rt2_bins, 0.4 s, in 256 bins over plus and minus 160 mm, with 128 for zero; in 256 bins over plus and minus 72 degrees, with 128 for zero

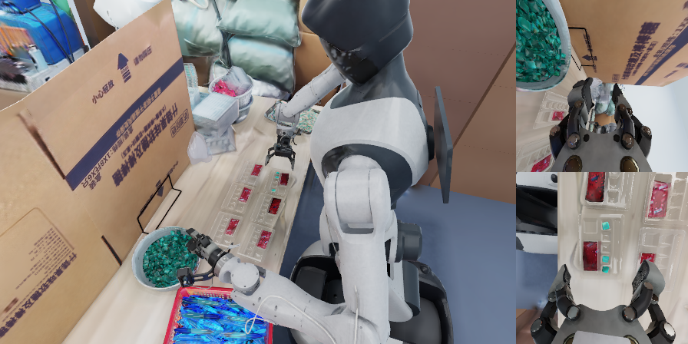R 274 -230 64, -3 57 -82, 99 10 3, 115. L 438 258 187, 90 -42 -9, 8 -4 100, 33. Camera 75 693 1027, 21 -66 -72, -95 -30 -1

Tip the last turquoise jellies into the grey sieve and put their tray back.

0 127 124 103 128 127 126 9 128 128 128 128 128 128 183
